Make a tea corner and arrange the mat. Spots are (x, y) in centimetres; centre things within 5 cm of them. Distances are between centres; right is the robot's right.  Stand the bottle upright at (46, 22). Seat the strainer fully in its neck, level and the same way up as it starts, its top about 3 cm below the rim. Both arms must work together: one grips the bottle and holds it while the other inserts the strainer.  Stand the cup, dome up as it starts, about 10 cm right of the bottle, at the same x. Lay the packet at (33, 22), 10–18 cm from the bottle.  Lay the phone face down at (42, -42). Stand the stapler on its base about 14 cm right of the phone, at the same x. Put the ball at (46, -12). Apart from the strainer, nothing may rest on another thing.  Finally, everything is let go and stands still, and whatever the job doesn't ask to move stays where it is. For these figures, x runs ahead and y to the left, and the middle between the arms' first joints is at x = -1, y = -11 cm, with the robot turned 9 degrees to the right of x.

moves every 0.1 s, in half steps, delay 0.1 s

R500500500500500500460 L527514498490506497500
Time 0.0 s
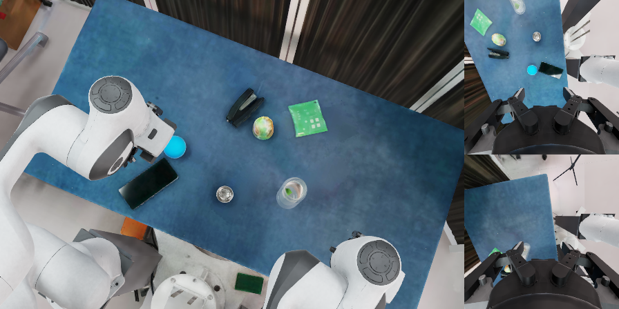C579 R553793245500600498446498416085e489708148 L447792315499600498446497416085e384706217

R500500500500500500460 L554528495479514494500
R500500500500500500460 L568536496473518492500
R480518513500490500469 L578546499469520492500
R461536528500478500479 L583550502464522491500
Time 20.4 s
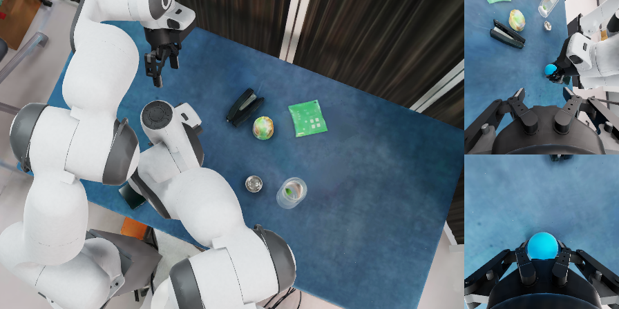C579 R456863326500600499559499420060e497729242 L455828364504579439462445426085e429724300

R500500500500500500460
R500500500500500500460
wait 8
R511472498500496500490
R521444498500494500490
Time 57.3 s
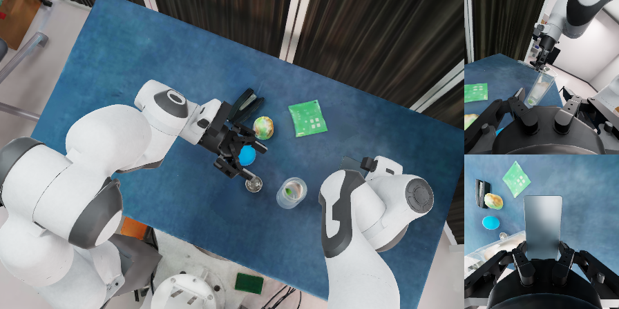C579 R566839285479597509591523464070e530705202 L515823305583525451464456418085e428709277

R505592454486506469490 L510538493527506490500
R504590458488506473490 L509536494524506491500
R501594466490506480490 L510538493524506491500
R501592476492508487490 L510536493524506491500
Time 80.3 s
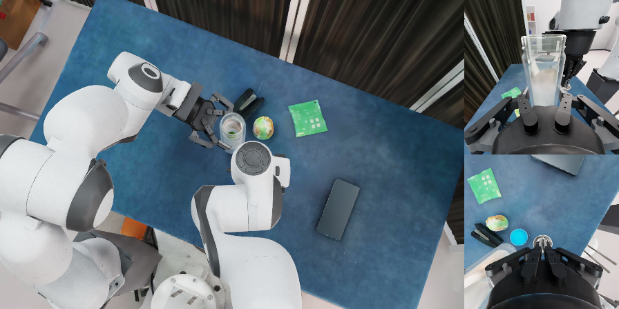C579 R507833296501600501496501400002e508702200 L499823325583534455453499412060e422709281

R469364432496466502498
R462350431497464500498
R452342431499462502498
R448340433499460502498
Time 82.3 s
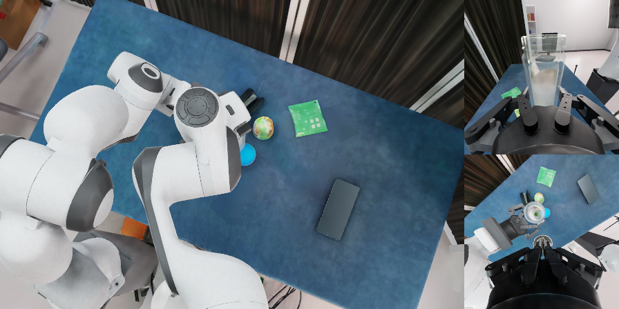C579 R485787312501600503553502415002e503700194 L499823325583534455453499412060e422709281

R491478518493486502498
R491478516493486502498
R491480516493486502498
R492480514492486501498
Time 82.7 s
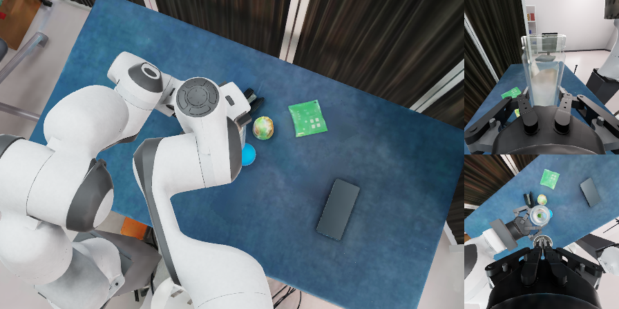C579 R485785315501600503555502417002e504701197 L499823325583534455453499412060e422709281

R491482508492488501498
R489484504493490502498
R488486499493490502498
R488488496493490502498
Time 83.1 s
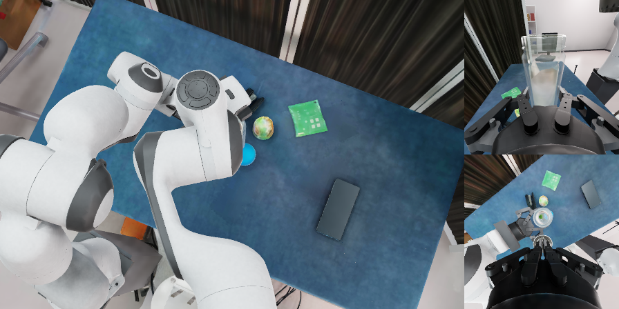C579 R485784317501600503556502417002e505701198 L499823325583534455453499412060e422709281

R489488494493492502498
R489488494493492502498
R488488496495494504498
R491492498496496502498
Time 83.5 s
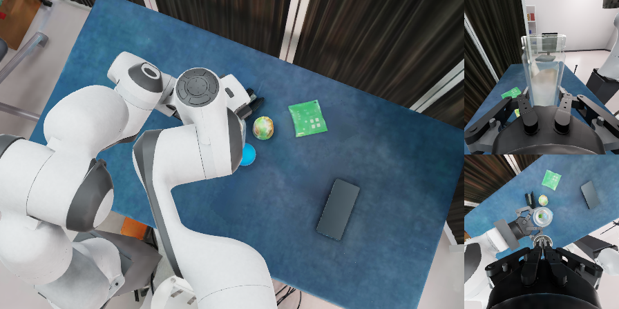C579 R484783317501600501559500419002e505701199 L499823325583534455453499412060e422709281

R493496500
hold
hold
hold
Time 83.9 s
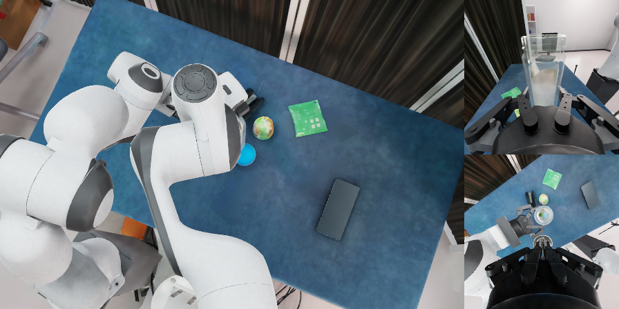C579 R484783317501600500560499420002e505702200 L499823325583534455453499412060e422709281

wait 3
R522504514
R547508530
R547508530
R560512543
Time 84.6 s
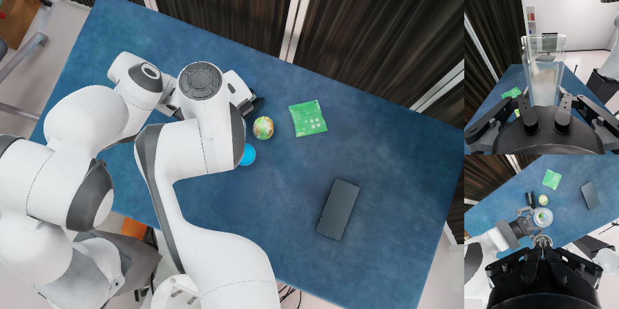C579 R487783319500600499559500419002e506702202 L499823325583534455453499412060e422709281

R568516549
R553512540
R542526534
R531538526
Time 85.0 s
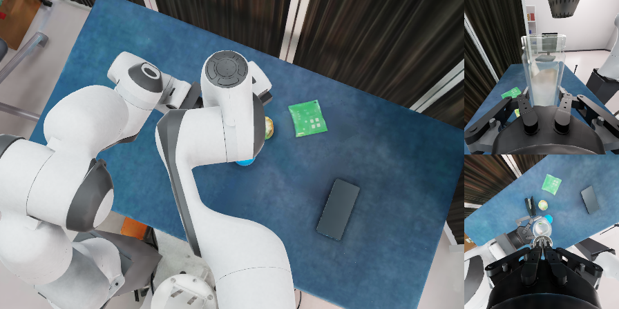C579 R495785323498600499558500419002e509703206 L499823325583534455453499412060e422709281

R518542519502496494498
R512544517504496495498
R512540514505498494498
R510538510505498494498
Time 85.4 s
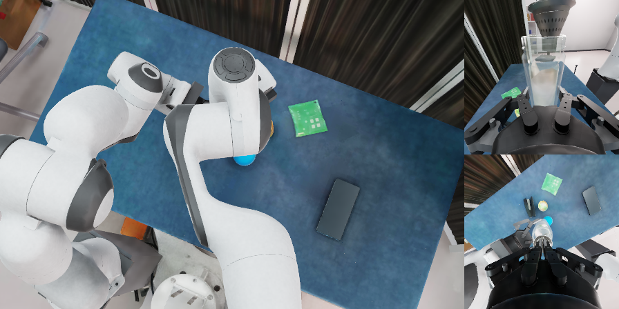C579 R496790325497600497559500419002e510704209 L499823325583534455453499412060e422709281

R511534506506498492498
R511532506506498492498
R509530504508498493498
R509530504508500493498
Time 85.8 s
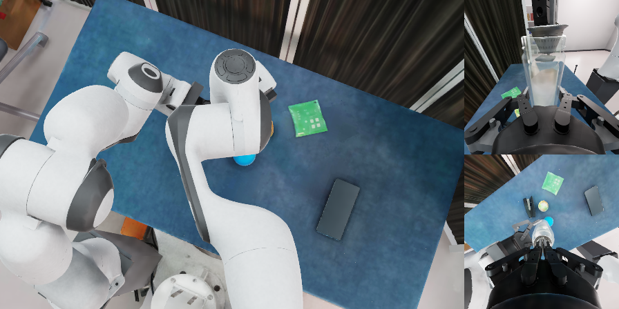C579 R496794325497600497559500420002e511705210 L499824325583534455453499412060e423709281

R509524502505500494498
R509524502505500494498
R509528502505500494498
R509526502505500494498
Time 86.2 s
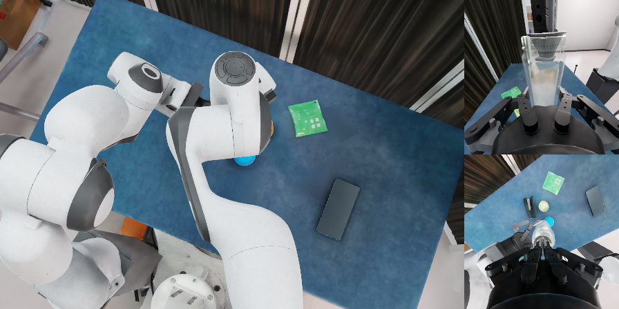C579 R496795326497600498559500420002e511705210 L499824325583535455453499412060e423709281

R509532502505500494498 L502496501
R509536502505500494498 L502494501
R509534502505500494498 L502494501
R509532502503500492498 L503492500
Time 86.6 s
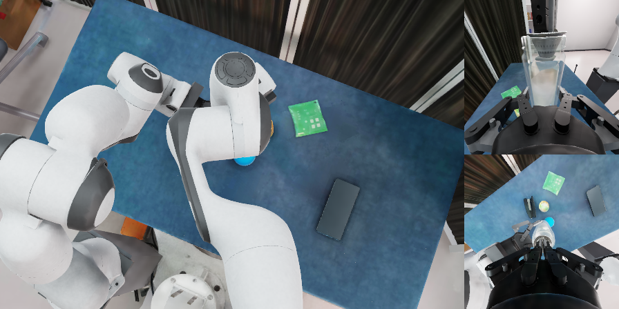C579 R496796326497600498559500420002e511705210 L499825325582535456453499412060e423709281

R510532500503500492498 L503490500
R510532500503500492498 L503490500
R510532500503500492498 L503490500
R510532500503500492498 L503490500
R510532500503500492498 L503490500
R510532500503500492498 L501490498
R508532499502500494498 L501492498
R508532499502500494498 L501492498
R508532499502500494498 L500492497
R508534499502500494514 L501492496
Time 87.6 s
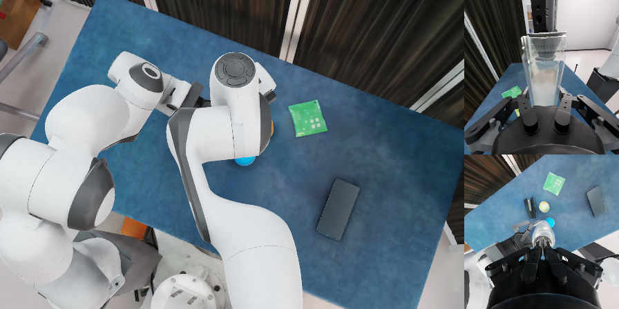C579 R496796326497600499559501420002e511705210 L499824325583535456453499412060e423709281

R507534498502500494506 L501494496
R507534498502500494500 L500494497
R506530499502500494495 L496504499
R506522502505500494500 L490520500
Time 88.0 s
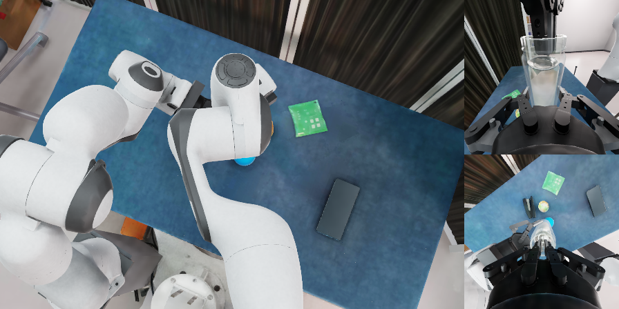C579 R497798326497600498560500420008e511705211 L501821325583533455452501412060e422709280

R504518501505500494500 L490522500
R506516499504500495500 L490522500
R506512499 L493518500
R507506498 L496512499
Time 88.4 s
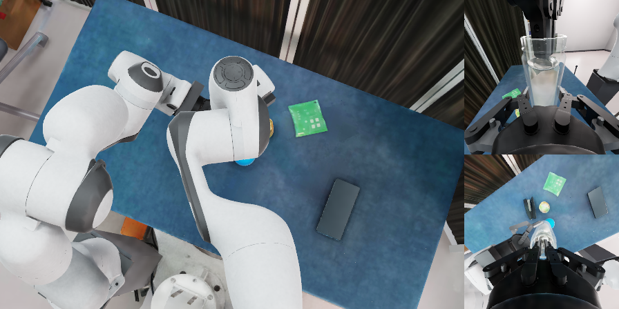C579 R496800326498600499560501420008e511705211 L500823325583534455453500412060e422709280

R508502499 L497506500
R508498499
R508480499
R507464498
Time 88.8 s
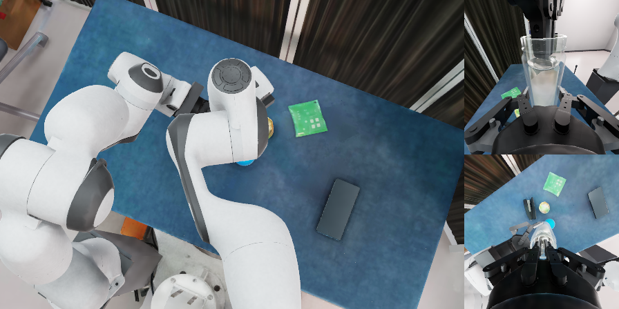C579 R497800326499600500560501420008e510705211 L500823325583534455453499412060e423709281

R507428498
R502392497
R498400496
R491422496
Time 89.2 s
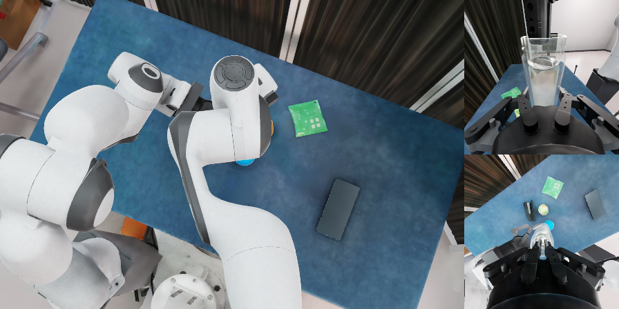C579 R499792327501600501559501419008e510705209 L500823325583534455453499412060e423709281

R488454493
R486476492495498504500
R486484492495498504500
R485484494495498504500
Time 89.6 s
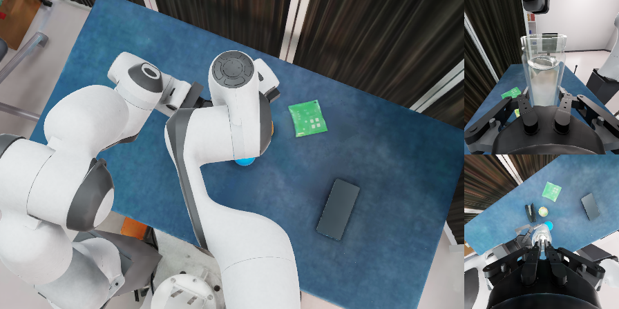C579 R499789326502600501559500419008e509704207 L500823325583534455453499412060e423709281

R485484496
R486486499
R486490502
R492496501
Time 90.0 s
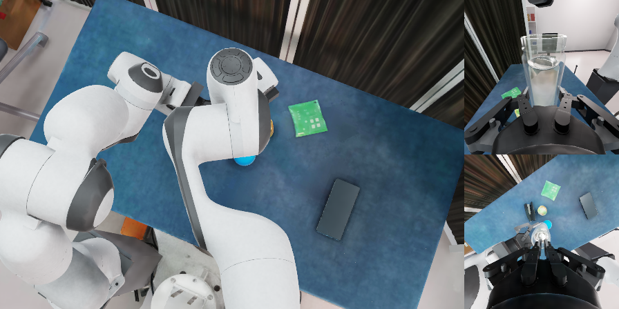C579 R498787326501600500559499419008e509704207 L500823325583534455453499412060e423709281

R496502502
R499504502
R502504501
R502504501
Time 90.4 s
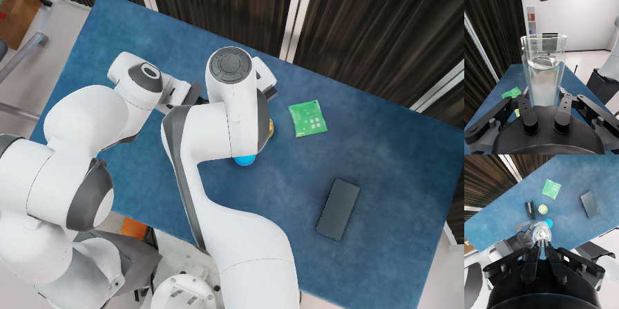C579 R497786326500600500559500419008e509704207 L500823325583534456453499412060e422709281

R502504501
hold
hold
hold
hold
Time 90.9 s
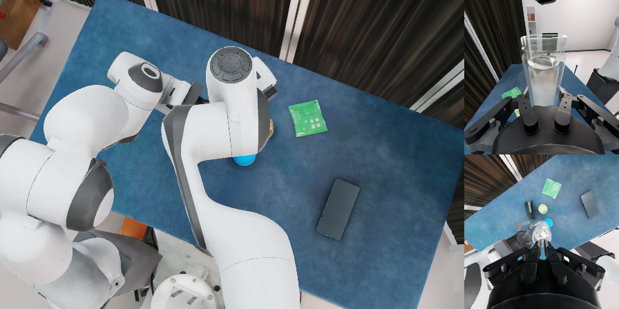C579 R497787326500600499559500420008e509704208 L499823325583534455453499412060e422709281

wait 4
R504494505500494500540 L472504511
R510490507500488500540 L445508524
R513486510500482500540 L422510534
R512490507500486500540 L433504530
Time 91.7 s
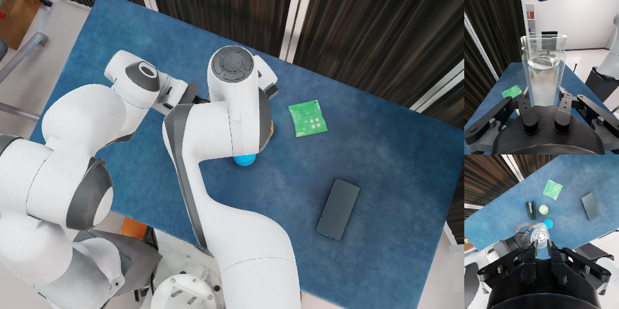C579 R498786327500600500563501422031e510704208 L494825327582537456453499412060e421709281

R514516508498482499540 L430504530498500493490
R517540508498478499540 L430506527498502493490
R520560510498474499535 L422508531498504493490
R519554512498480499525 L440508527498504493490
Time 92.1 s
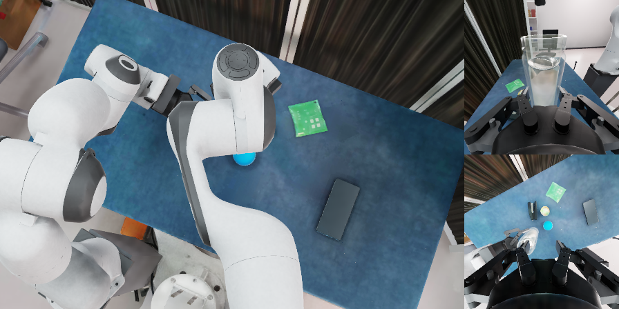C579 R500788327499600500571501429069e511705209 L483825331582537457454499411060e418709283

R520560513500478497516 L436510532496504492490
R525564514502476497507 L435512534496504492490
R526570515504472495500 L424516538496504492490
R526556509503478492500 L440514533498504493490
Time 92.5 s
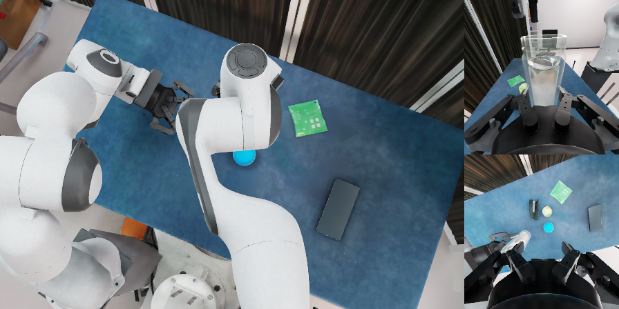C579 R502796330497600499578502438085e513706213 L472826335582537457454499411060e416710286

R527558508503476492500 L436514535498504493490
R527560510503474492500 L434514535498504493490
R530568513503470492500 L423514540496506492490
R526556509503478492500 L438512533496504492490
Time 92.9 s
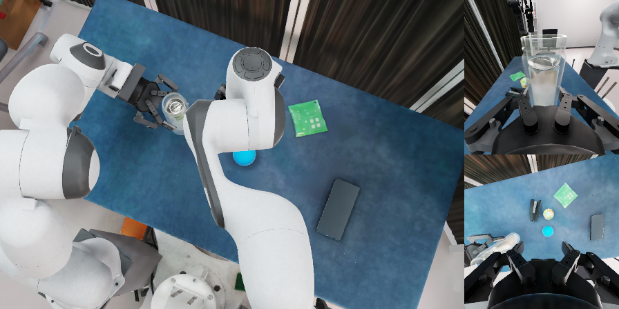C579 R504804331497600498585502448085e514708217 L462827340582537457454500411060e414712290

R527560510503476492500 L434514535496504492490
R527562510505474494500 L429516534496504495490
R532568511505470494500 L421516538496506495490
R527556508502478494500 L437514530498506493490
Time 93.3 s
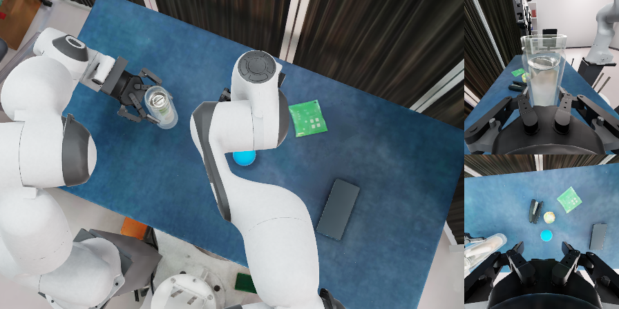C579 R507812333497600499591502458085e517710220 L451829345582537458455499411060e412715294

R527560508502476494500 L433514532496504492490
R527562510503474492500 L429516534496506492490
R529570514503470492500 L420518537496506492490
R524556511503476492500 L437516530496506492490
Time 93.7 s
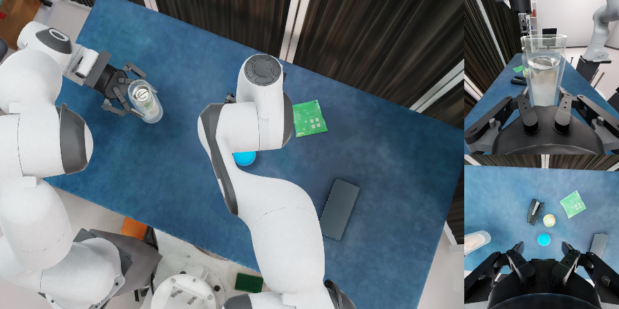C579 R510820334497600499595502469085e519713224 L441830349582537457454499411060e409718299

R528568513502472494500 L441534528496504492490
R532578517504468495500 L444550525496506492490
R531570516505470494500 L456550519496506492490
R532576517504468495500 L469556514496506492490
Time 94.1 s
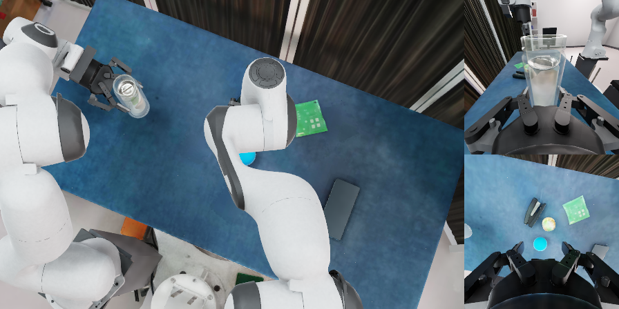C579 R513829336497600499598503482085e522716228 L432834353583538458455499411060e407723304

R531576518502468494500 L483554510496506492490
R528572519502468494500 L492550504496506492490
R521552518505476494500 L498536503497506490490
R518546519505480494500 L502526504497504490490
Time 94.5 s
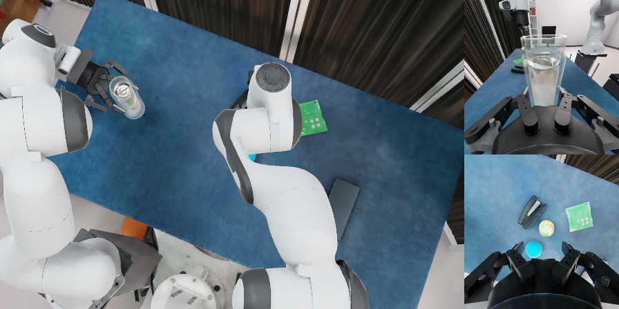C579 R516839337497600498600503496085e525720232 L429841354582538457454498411060e407727308

R520538517505482494500 L502516504497502490490
R518536516502482494500 L502512504497502490490
R519534514502484494500 L502510504497502490490
R516532515502486494500 L502510504498502489490
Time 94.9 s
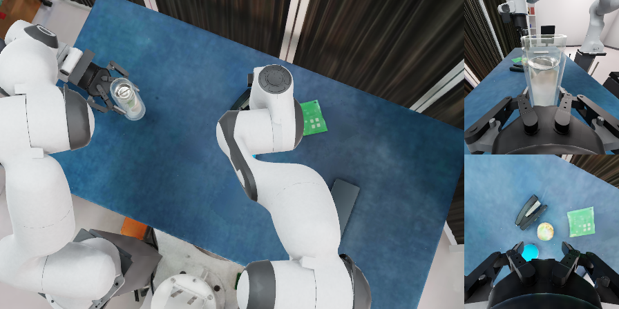C579 R517843338497600498600503503085e526723234 L429843354581538456453498412060e407729310

R516530515505486494500 L502510504498502489490
R515528514505486494500 L502512504497502490490
R516528512505486494500 L502512504497500490490
R514526511502488494500 L503510502497500490490
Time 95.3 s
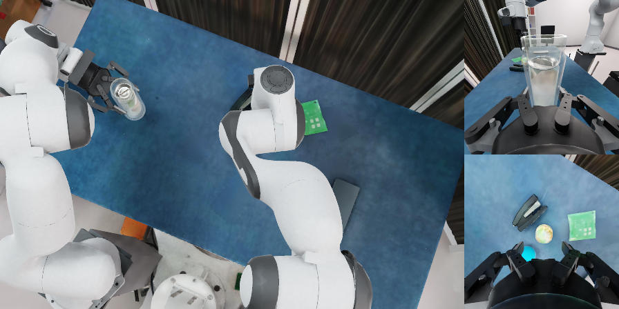C579 R518846339497600499600503508085e527725236 L429844354581538456453498412060e407730310

R513520510502492494500 L503510502497500490490
R510514510502494494500 L505508504498500489490
R510510507502494494500 L505506504500500490490
R510508507503494492500 L504506505500500490490
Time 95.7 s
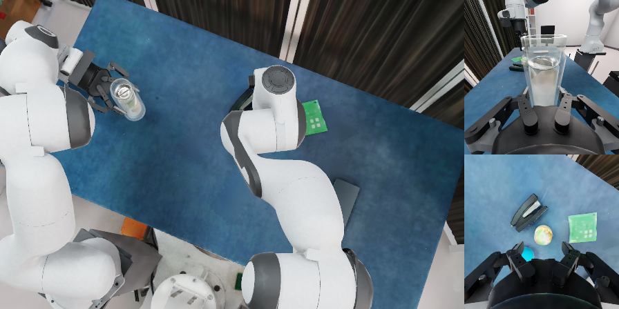C579 R519848339497600498600503509085e528726237 L429844354581538456453498412060e407730310

R508508506503496492500 L504506505499500492490
R506508505502496494500 L504506505499500492490
R502508504 L504504505498500493490
R499504502 L504502505
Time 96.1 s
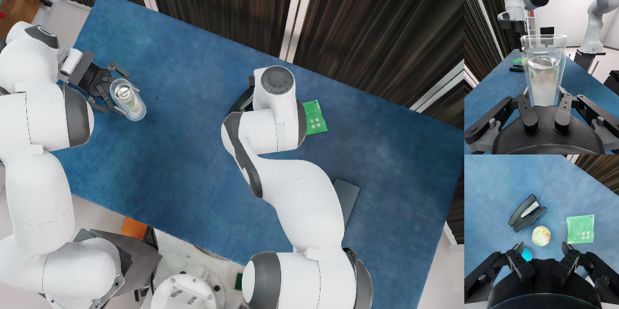C579 R520849340499600499599501512085e528727237 L429845354582535455452499412060e406731311

L503500502
hold
hold
hold
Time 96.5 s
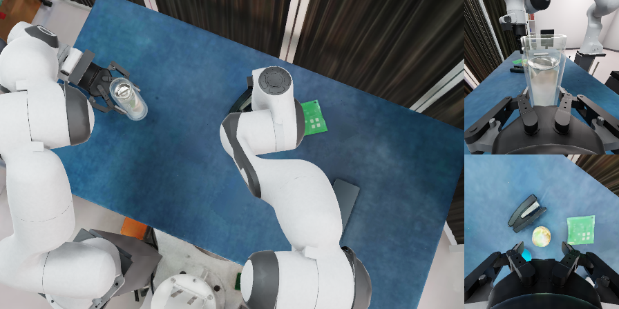C579 R520849340500600499599500513085e527727238 L430845354583534455452499412060e406733312

hold
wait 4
L501498498500500500525
L501498498500500500525
L501498498500500500525
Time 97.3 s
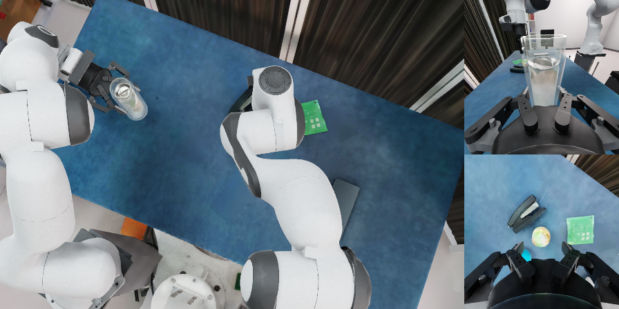C579 R520849340500600500599500512085e527727238 L430845354583533455452499412066e406733312

L498500499502500501519
L498502499500500503511
L498504499
L498506499
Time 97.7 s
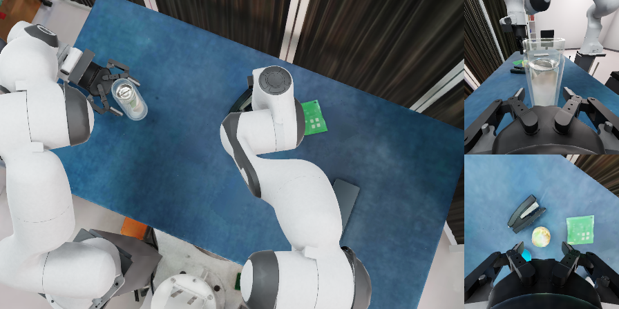C579 R520849340500600500599500512085e527727238 L430844354583533455452500412085e406732312

L497506498
L497506498
L497506498
L497506498
L498506499
L498504499
L477494510
L453482522
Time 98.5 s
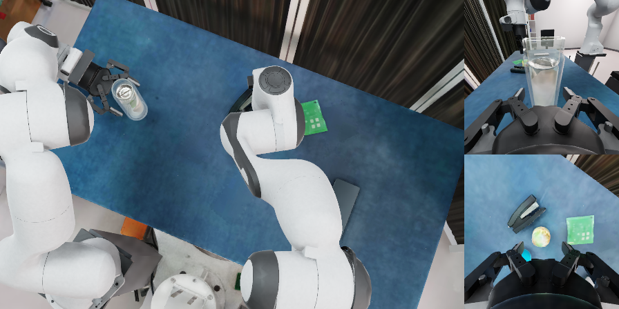C579 R520849340500600500599500512085e527727238 L430845354583534455453500412085e405732312

R496512499 L434474535
R491526498 L420464543
R488538499 L418452543496502502500
R490550500 L419448542494502505500
